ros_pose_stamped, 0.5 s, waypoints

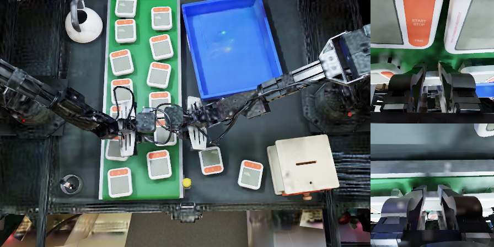R -98 23 65, -8 59 -81, -100 -6 6, 15. L -100 105 63, 3 -61 -80, 100 3 1, 15. Camera -304 11 989, 24 -1 -97, -2 -100 0
right_pose: {position: {x: -0.0984, y: 0.0226, z: 0.0652}, orientation: {x: -0.684, y: 0.660, z: 0.246, w: 0.191}}
right_gripper: {position: 0.0154}
left_pose: {position: {x: -0.1002, y: 0.1052, z: 0.0627}, orientation: {x: 0.662, y: 0.678, z: -0.219, w: 0.233}}
left_gripper: {position: 0.0149}

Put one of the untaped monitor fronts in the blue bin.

right_pose: {position: {x: -0.0689, y: -0.0078, z: 0.1352}, orientation: {x: -0.681, y: 0.663, z: 0.248, w: 0.190}}
right_gripper: {position: 0.0146}
left_pose: {position: {x: -0.0708, y: 0.0647, z: 0.1327}, orientation: {x: 0.655, y: 0.682, z: -0.225, w: 0.236}}
left_gripper: {position: 0.0146}
